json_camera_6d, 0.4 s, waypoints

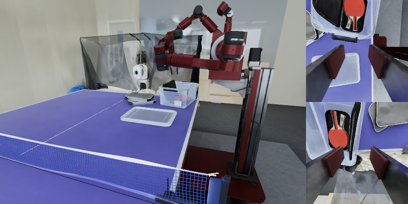R 149 -345 1655, 1 95 30, -92 -11 37, 47. L 176 -240 1337, 20 84 51, 92 1 -38, 42. Camera 482, 0 -96 -29
{"right": {"position": [0.149, -0.345, 1.655], "rotation": [-0.380, 0.280, -0.882, -0.925, -0.106, 0.365], "gripper": 0.047}, "left": {"position": [0.176, -0.240, 1.337], "rotation": [0.324, -0.545, 0.773, 0.924, 0.008, -0.382], "gripper": 0.042}}

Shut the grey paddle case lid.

{"right": {"position": [0.151, -0.336, 1.656], "rotation": [-0.380, 0.278, -0.882, -0.925, -0.107, 0.365], "gripper": 0.046}, "left": {"position": [0.171, -0.243, 1.329], "rotation": [0.319, -0.549, 0.772, 0.926, 0.008, -0.377], "gripper": 0.040}}
